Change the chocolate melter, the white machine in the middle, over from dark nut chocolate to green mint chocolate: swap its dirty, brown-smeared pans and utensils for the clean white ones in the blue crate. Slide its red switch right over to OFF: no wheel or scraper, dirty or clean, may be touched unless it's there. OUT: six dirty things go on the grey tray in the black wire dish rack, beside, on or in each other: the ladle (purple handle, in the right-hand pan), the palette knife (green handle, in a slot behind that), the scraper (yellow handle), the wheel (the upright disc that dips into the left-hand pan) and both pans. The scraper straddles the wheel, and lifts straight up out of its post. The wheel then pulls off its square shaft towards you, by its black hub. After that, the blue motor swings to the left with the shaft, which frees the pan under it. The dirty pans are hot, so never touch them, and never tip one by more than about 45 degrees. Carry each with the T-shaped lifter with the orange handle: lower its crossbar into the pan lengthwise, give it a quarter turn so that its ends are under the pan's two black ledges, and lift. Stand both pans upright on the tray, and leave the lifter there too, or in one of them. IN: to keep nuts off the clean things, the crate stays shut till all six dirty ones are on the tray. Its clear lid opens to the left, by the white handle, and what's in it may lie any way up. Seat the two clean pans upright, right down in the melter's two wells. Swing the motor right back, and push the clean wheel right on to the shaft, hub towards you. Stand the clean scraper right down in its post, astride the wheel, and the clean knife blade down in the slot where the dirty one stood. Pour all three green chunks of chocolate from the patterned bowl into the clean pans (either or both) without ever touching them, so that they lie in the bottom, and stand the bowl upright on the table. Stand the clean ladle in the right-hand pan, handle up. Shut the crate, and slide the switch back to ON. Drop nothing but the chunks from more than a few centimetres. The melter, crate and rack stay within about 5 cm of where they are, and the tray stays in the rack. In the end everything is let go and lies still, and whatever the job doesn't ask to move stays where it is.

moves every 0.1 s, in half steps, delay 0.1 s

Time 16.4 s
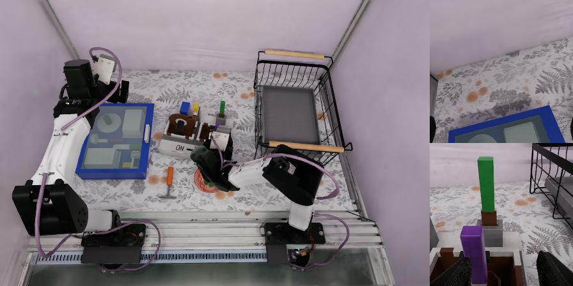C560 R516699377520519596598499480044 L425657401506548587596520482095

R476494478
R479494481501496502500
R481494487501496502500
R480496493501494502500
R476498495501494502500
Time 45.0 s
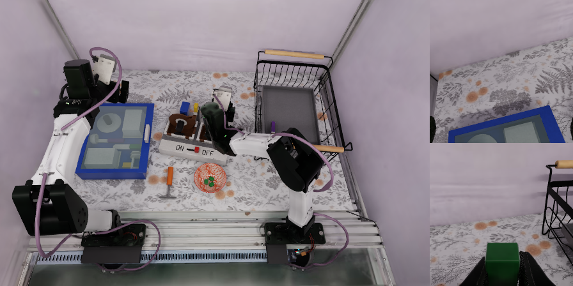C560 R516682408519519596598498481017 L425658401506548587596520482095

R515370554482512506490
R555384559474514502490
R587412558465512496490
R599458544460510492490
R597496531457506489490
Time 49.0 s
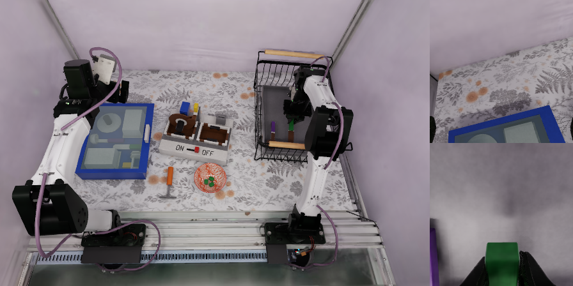C560 R587716401501600498599499488017 L425658401506548587596520482095

R483522490490494503490
R483520490490494503490
R483518490491494504490
R484514492491494504490
R485508493492494503490
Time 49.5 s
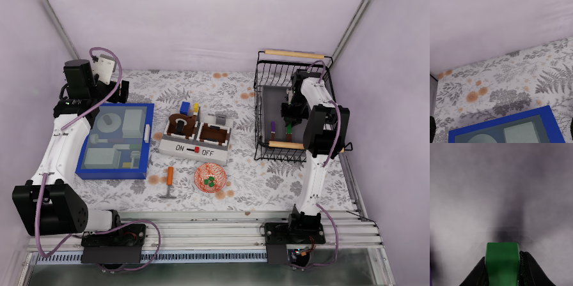C560 R586721400500600493599499489017 L425658401506548587596520482095

R485504493495494504490
R486496498497496502490
R486490498
R488490497
R486490498
R488490497
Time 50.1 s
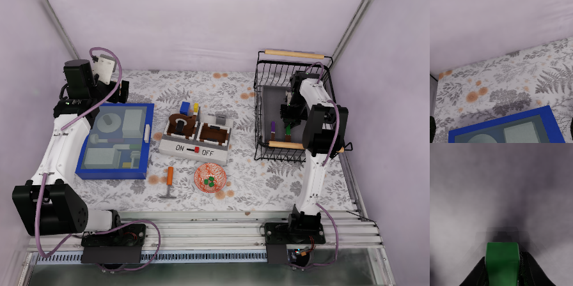C560 R585722400500600492599499490017 L425658401506548587596520482095

R492490496
R498494497
R502496496
hold
hold
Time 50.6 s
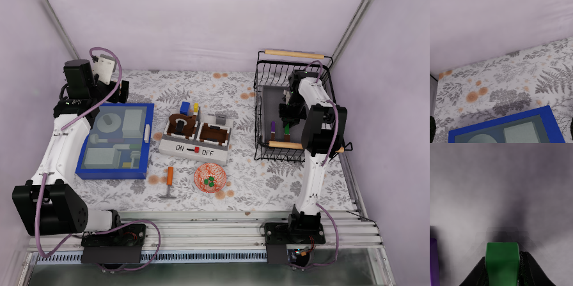C560 R584721399499600491600500491017 L425658401506548587596520482095

hold
hold
hold
R501502502500500500528
R501502502500500500528
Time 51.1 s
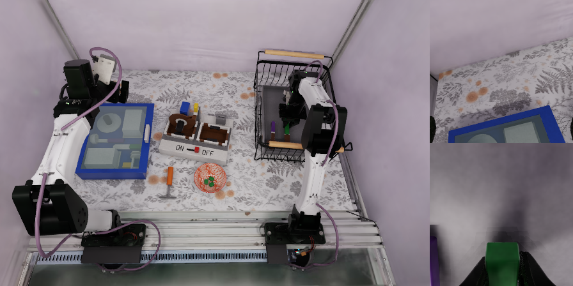C560 R584721399499600491600500491020 L425658401506548587596520482095

R503502500500500500523
hold
hold
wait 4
R500470497
R499438496
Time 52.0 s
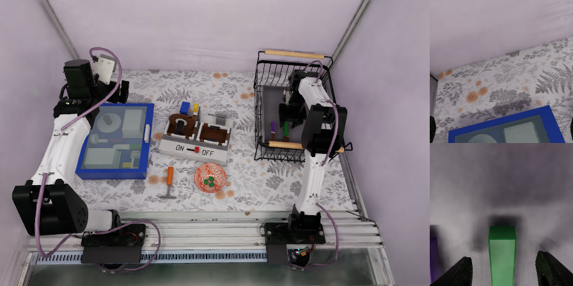C560 R584721399499600491600500491043 L425658401506548587596520482095

R497408510510488503500
R495390521518476504500
R481392524525470511500
R465390526532466516500
R445394530537466523500
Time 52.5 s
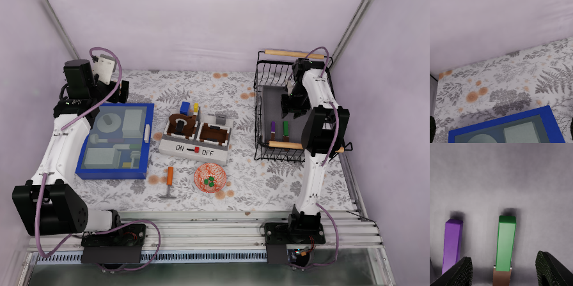C560 R583708404496600499600504502043 L425658401506548587596520482095

R436390537545466527500
R423392544550468530500
R411398548554466533500
R426416542543474525500
R422426540542474526500
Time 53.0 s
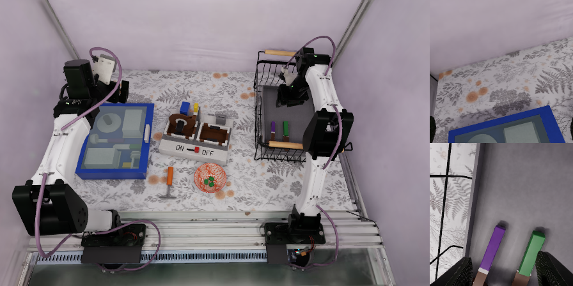C560 R572695410479596517596517521043 L425658401506548587596520482095

R417434536541474529500
R434442531538480524500
R421434528540476528500
R412426532545474531500
R398422530549468536500
